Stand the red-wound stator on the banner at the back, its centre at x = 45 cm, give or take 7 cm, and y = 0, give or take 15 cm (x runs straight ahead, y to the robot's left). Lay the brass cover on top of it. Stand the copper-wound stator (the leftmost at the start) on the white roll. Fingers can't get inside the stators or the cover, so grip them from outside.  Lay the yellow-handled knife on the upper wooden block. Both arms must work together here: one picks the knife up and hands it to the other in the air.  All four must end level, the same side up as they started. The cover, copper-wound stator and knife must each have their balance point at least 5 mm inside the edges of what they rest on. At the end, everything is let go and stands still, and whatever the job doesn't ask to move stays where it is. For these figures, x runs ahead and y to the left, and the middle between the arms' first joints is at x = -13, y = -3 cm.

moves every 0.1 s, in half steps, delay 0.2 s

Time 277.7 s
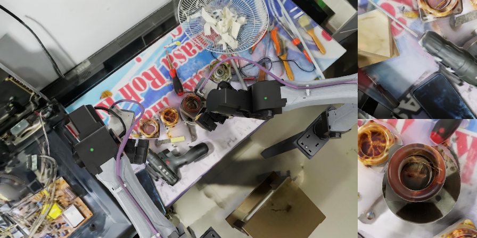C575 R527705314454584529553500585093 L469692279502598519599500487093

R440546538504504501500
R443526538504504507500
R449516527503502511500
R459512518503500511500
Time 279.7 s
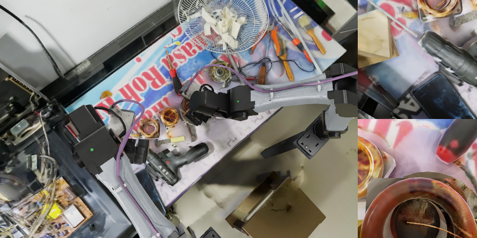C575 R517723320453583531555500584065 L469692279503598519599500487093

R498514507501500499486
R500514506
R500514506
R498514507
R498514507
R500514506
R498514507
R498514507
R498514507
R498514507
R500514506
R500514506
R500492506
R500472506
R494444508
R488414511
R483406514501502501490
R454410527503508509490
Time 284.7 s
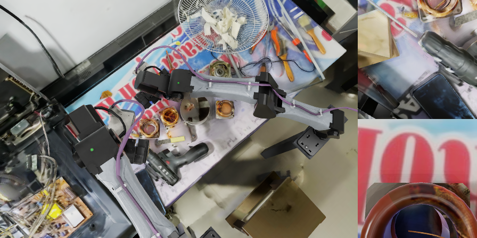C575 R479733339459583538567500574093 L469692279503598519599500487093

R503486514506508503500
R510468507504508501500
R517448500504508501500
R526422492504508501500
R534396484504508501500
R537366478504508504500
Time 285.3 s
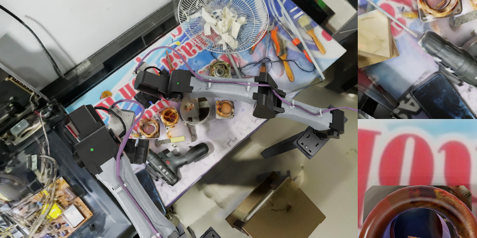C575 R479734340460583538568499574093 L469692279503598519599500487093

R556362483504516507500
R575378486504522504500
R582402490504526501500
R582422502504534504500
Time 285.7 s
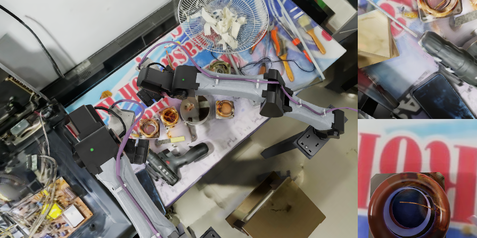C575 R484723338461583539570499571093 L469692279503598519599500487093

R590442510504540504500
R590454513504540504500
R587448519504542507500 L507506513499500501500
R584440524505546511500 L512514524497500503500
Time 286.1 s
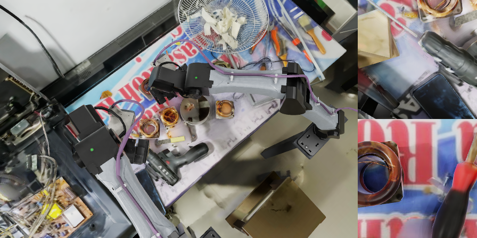C575 R496718338468584543578497563093 L469692279503598519599500487093

R582438524507544513500 L516518531
R589440529507546510500 L519528546494496506500
R597444532507548507500 L517534558491494508500
R597450534507546504500 L516536563493492510500
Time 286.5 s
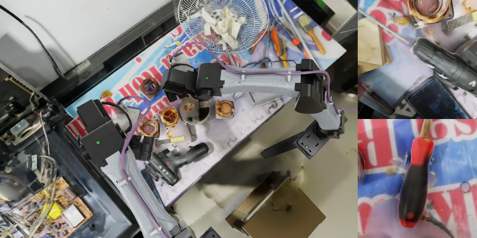C575 R509716339477585548588497547093 L473694282504599517599498484093

R604454533507546502500 L514538561493492510500
R611456532506546500500 L512538555493490510500
R610458528506544500500 L506534552494488511500
R611464529507544499500 L505540543493490510493
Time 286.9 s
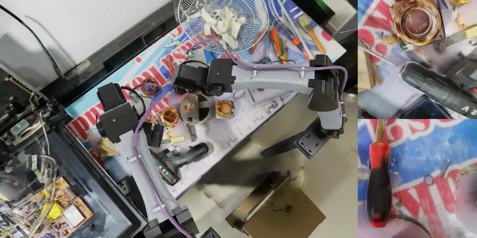C575 R520714343485584551596499529093 L479700291503599511598499482093

R604470528507542499500 L499542531491490508493
R597478526506538497500 L494540525493490507500
R575476520506528497500 L490528518496492507500
R559482518507522496500 L488522514497492506500
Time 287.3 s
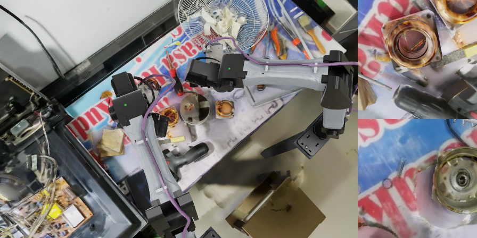C575 R532714346494585553599500511093 L482707298502600506599499483087

R548488515509516497500 L488518511498494507500
R545494515507514496500 L488520511498494507500
R538490516507512499500 L490522510497494506500
R528482518508512503500 L491524508497494506500
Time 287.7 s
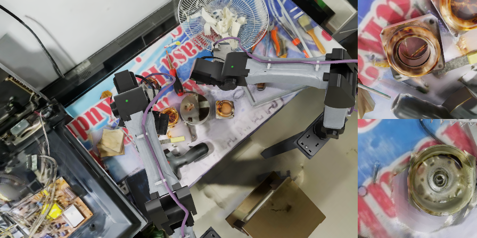C575 R538717348500585552600498503093 L482710299502600504599499485087

R522478515510510504500 L490520507497496506500
R520478515510508504500 L490518507499496504500
R518480513510506504500 L490518504497496506500
R517480514510506504500 L490520504497496506500
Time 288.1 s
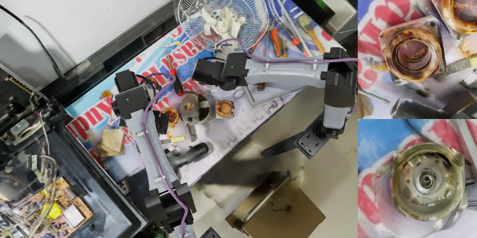C575 R541720349503586551600496500093 L482712300502600503599498485087

R517478514508506503500 L490520504497496506500
R512472513510506504500 L490518504499496504500
R514470512510506502500 L491516503499496504500
R515470510510506502500 L493516501499496504500
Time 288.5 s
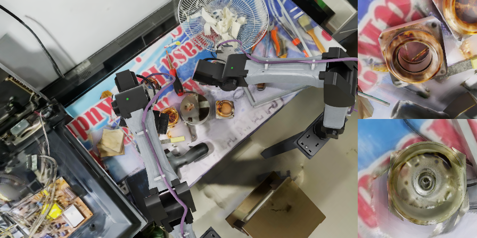C575 R541722350503586552600497500093 L482713300502600503599498485087

R517470509508506500500 L493516501496496504500
R517470509508506500500 L494516500496496504500
R517470509508504500500 L493514498496496504500
R517470509508506500500 L493512498499496504500
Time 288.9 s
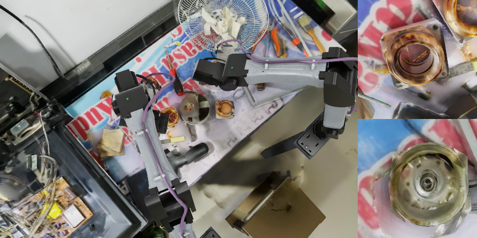C575 R541722350502586552600497500093 L482714300502600503599498485087

R517470509508506500500 L493510498499496504500
R517470509508506500500 L493510498499496504500
R515470510510506502500 L493510498496496504500
R515470510510506502500 L493510498496496504500
R514470509507504502500 L493510498497496503500
R513472507507504502500 L493508498499496504500
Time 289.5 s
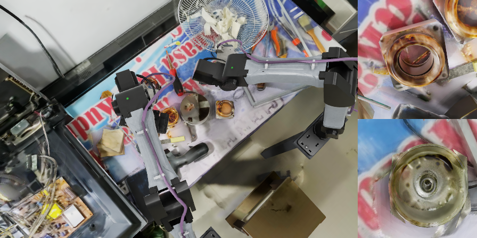C575 R541722350503585552600497499093 L482714301502600503599498485087

R513474507507504502500 L493506498499496504500
R513474507507504502500 L493506498499496504500
R513474507507504502500 L493506498499496504500
R513474507507504502500 L493506498499496504500
R511474506507504502500 L493506498499496504500
R513478504506502500500 L494506497499496504500
R511488503 L494506497
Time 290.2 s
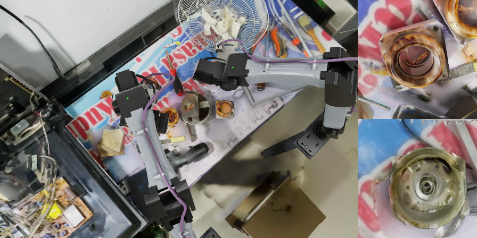C575 R541720351502584554600499498093 L481715301502600502599498485087

R511496500 L497504497
R511498500
R511498500
R511500500
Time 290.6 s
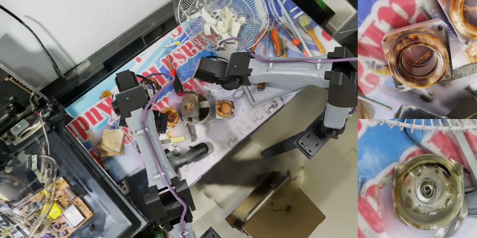C575 R542718351501583555600500498093 L481715301501600502599500486087

R511498500
R510498499
R508498500
R508498500
R508498500
R510498499
R510510513 L503518500
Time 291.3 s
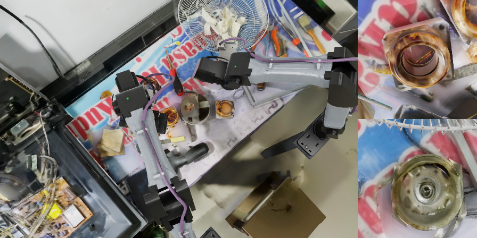C575 R542718351501583555600500498093 L481716300500600501599500487087

R512522527 L506538497
R512534536 L507544499
R505540537 L503530506506498503500
R492540527 L497510517513498504500
R486542517500494503500 L494504517513498504500
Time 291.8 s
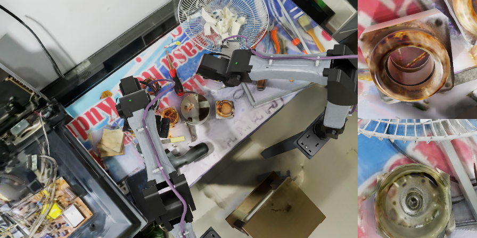C575 R545721354505584555600497495093 L482724298503600496599497487087

R484542507499494501500 L494502514513500504500
R487542501499494499500 L496500513510500504500
R489538500497494497500 L496492510510500504500
R490534498497496497500 L496490510510500504500
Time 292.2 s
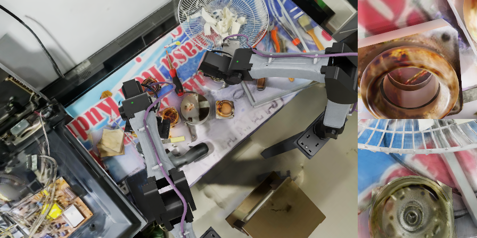C575 R546724358503583556600499495093 L482731298502600497599498487087

R490534498496496496500 L497492508508500503500
R493534498496496496500 L497492508508500503500
R493534498497496494500 L497486508508500503500
R493534498497496494500 L497488508508500503500
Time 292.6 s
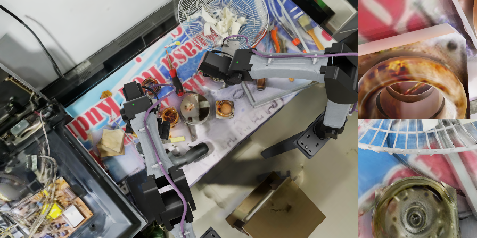C575 R545724358502583556600501496093 L482734299502600498599498487087

R494534497496496493500 L498490507507500502500
R494534497496496493500 L498488507507500502500
R494534497496496493500 L497484506507500502500
R494532497496496493500 L497482506506500503500
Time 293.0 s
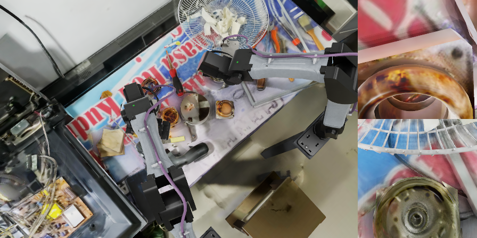C575 R545724358502583556600501496093 L482736299501600499599499487087

R494532497497496494500 L499480504
R494526497496496496500 L499478504
R493518498 L499478504
R494518497 L499480504
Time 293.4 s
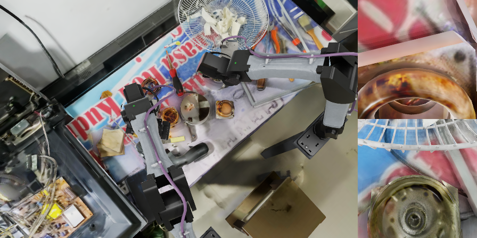C575 R545726358503583556600499496093 L482736299501600499599499487087

R494516497 L499480504
R494516497 L499480504
R494518497 L499480504
R494518497 L499480504
R494516497 L499482504
R494518497 L500486503
R494516497 L500494503
R494516497 L500498500
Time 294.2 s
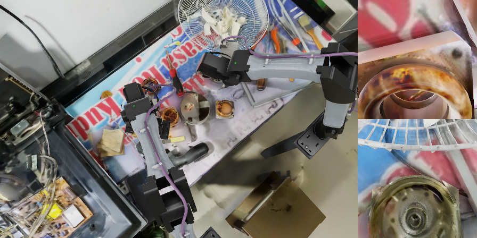C575 R545726358503583556600499496093 L482734299500600500599500487087

R494518497
R494516497
R494516497
R494516497
R494516497
R494516497
R494516497
R494514497
R496508499
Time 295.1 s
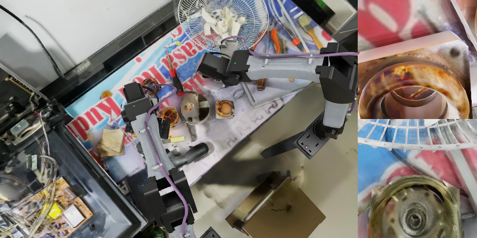C575 R545727358503583556600498497093 L482734300500600501599500487087

R496502499
hold
hold
R497504497 L500500500500500500470
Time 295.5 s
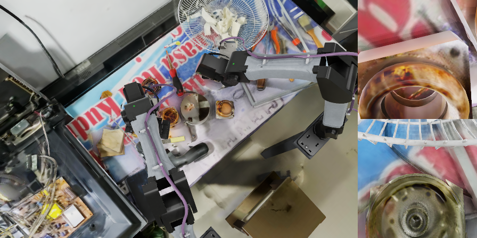C575 R545728358504583555600497497093 L482734300500600501599500487087

R496508499 L500500500500500500470
R496512499 L500500500500500500480
R497514497 L500500500500500500480
R497514497 L500500500500500500480
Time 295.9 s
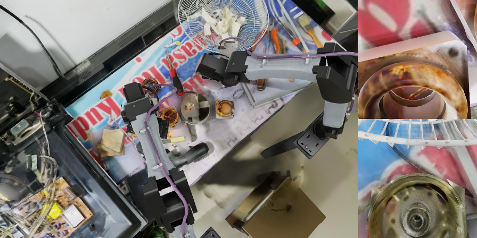C575 R544729358503583555600498497093 L482734300500600501599500487078

R497516497
R499518496
R501518496
R503518494
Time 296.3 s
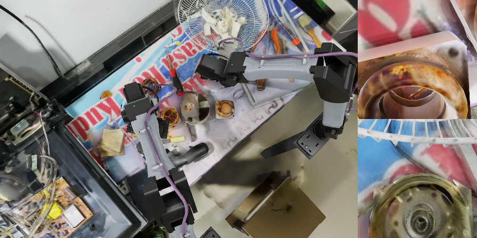C575 R543730358503583555600498497093 L482734300500600501599500487078

R501518496
R501518496
R501518496
R501518496
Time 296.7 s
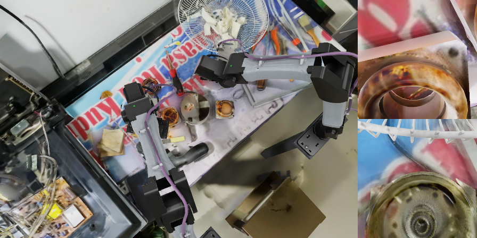C575 R543732358503583555600498497093 L482734300500600501599500487078

R501518496
R503520494
R503520494
R501514496
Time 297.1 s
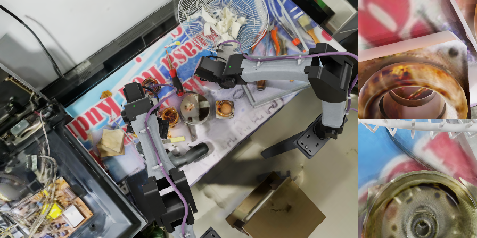C575 R543734358503583555600498497093 L482734300500600501599500487078

R501510496
R501506496
R503506494
R503506494
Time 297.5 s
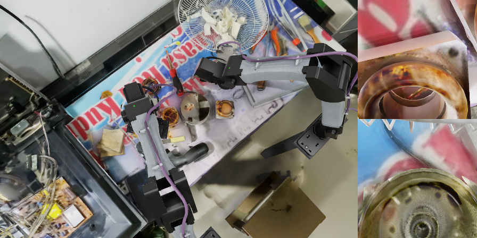C575 R543735358503583555600498497093 L482734300500600501599500487078

R503506494
R503506494
R503506494
R503506494
R503506494
R501504496
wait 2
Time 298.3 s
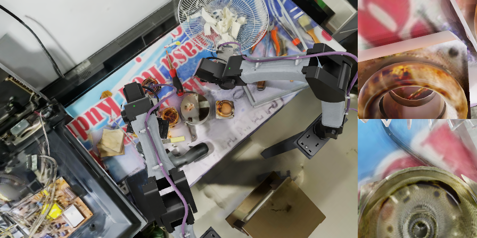C575 R544736358503584555600498498093 L482734300500600501599500487078

hold
R499502499500500500481 L499500501500490500514
R499500499500500500481 L500500500500482500500
R500500500500500500490 L500500500500472500500
R500500500500500500495 L500500500500468500489
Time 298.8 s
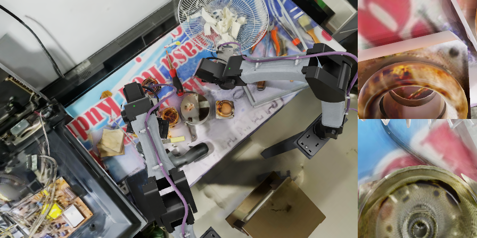C575 R544736358503584555600498498081 L482734300500600501599500489085

R500500500500500500495 L500500500500476500487
L500500500500484500492
R500500500500500500506 L500500500500492500500
hold
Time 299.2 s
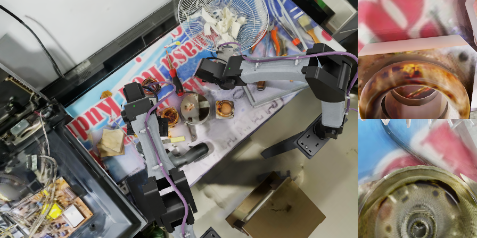C575 R544736358503584555600498498078 L482734300500600501600500501079

hold
L500500500500498500479
L500500500500498500479
L499500501500500500486
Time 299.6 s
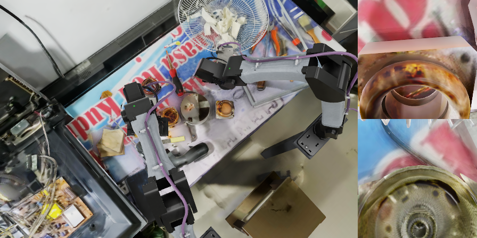C575 R544736358503584555600498498078 L482734300500600501600500504079

L500500500500500500486
L500500500500500500486
R500480500 L499480501503500500490
R500458500 L497460503
R496434501500488500500 L497428506504500501490
R493410504501474501500 L496396507508500503490
R487400507501462504500 L494378511511500503490
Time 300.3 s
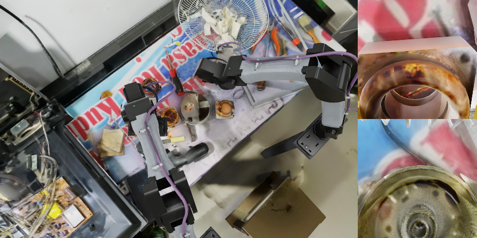C575 R544736358503584555600497498078 L482733299500600500600500504072

R486396511504454507500 L497376506510500504490
R490418513503464506500 L500396497507500502490
R494440511503462503500 L525412501
R487448512504458504500 L551426507504500499490
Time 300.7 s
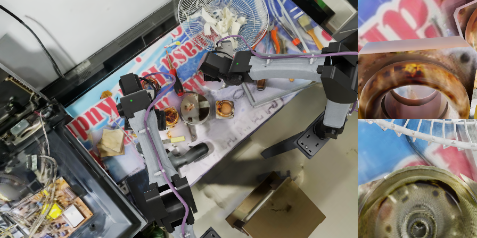C575 R543728358495585553599497514078 L481719303498600505600502504072

R486448511504464507500 L552438508
R480438514505464511500 L568456518507500499490
R474434514507464516500 L573470521507498499490
R476436512505462514500 L579472527510496499490
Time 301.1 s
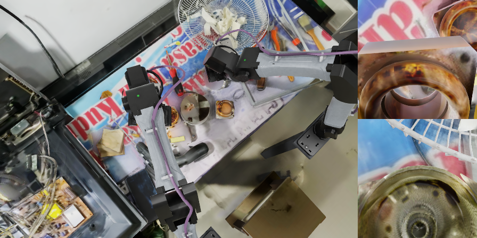C575 R544727358491586550595493530078 L485712304497600505600502503072

R477434514505460514500 L586474531510496499490
R474432514507460516500 L586474534513496499490
R476434512507462516500 L574476534513494499490
R474432511505458517500 L571476537513494499490
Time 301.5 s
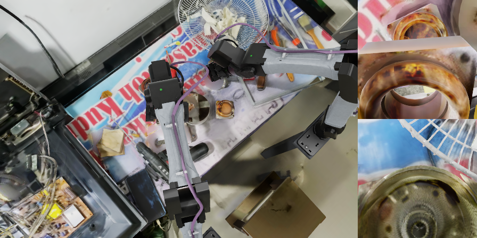C575 R543724359482587546588494547078 L500712307498600505600502502072

R473430512505454517500 L568478542514494497490
R474434511505460517500 L552480539513494499490
R473432509507460519500 L545502535507494499490
R473432507507460519500 L535522533
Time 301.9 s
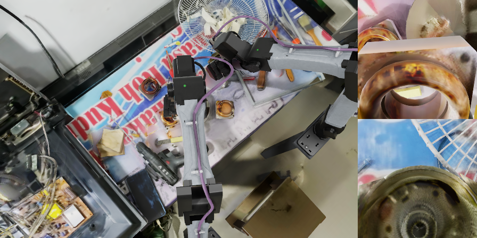C575 R542722360474588539578495562078 L513709311499600509600501502072

R472430508507462519500 L528532532496494499490
R473426509508466520500 L521536530
R471426511508468520500 L514532526496498499490
R471422511509472521500 L505526520
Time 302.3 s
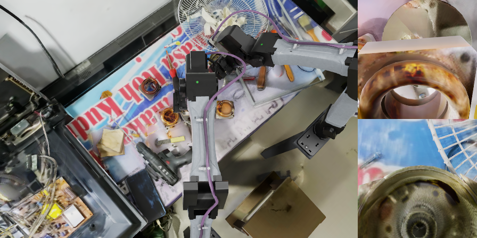C575 R542721360468589532566497575078 L519710315499599510600501503072

R470420512509476521500 L504520521497498500490
R470416512509476521500 L504520518
R469412514509474521500 L502522517
R470414512509478521500 L503522511496500501490
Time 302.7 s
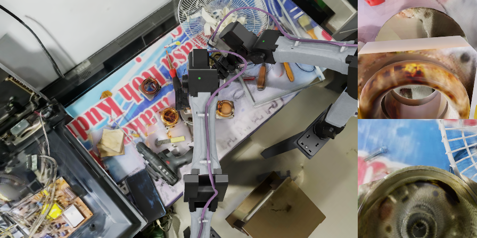C575 R541721360465589528557497582078 L520713318499600509600500504072

R474418511508478520500 L503518509
R477422508507478519500 L503514509
R479424509507480519500 L501512504
R479426509507482519500 L500510506
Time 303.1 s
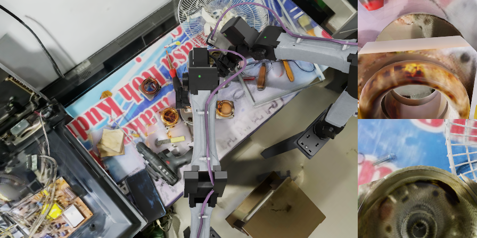C575 R540719361461589525551498586078 L520714319499600508600500504072

R480430505505488517500 L500510508
R482432504505490517500 L500510508
R481432507505494517500 L500510508
R481434507507494516500 L501512507
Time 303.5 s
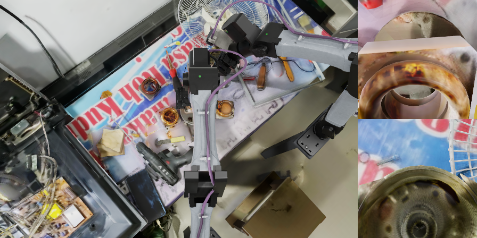C575 R539717361458588522544499590078 L521714318499600507600501504072

R483434508507496516500 L500514506
R483434508507496516500 L500514506
R483434508505496517500 L500514506
R481434510505498517500 L500514506
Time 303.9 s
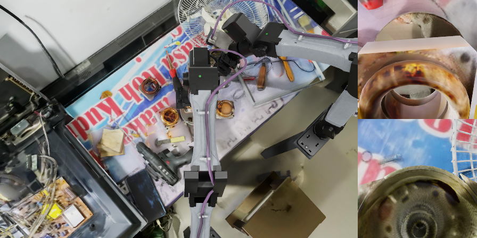C575 R539717361458588521543499590078 L521714319499600507600501504072

R481434510505498517500 L500514506
R481434510507498516500 L500514506
R481436510507498516500 L500514506
R483436508507498516500 L500514506
R483436508507498516500 L500512506
R483436508507498516500 L500514506
R483436508507498516500 L501512507
R484436510507498516500 L500512506
R483436508507498516500 L501512507
R484442507507498516500 L501512507
R489448505505498514500 L501512507
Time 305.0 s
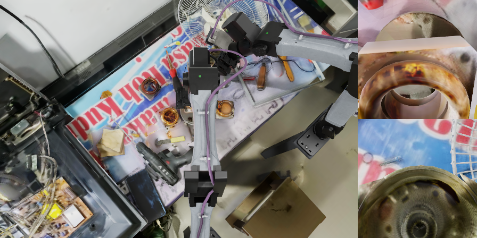C575 R539716361457588521543499590078 L521714319499600507600501504072

R489448505505498514500 L501512507
R489448505505498514500 L501510507
R489448505505498514500 L501510507
R489448505505498514500 L500510506
R489454505504498513500 L500510506
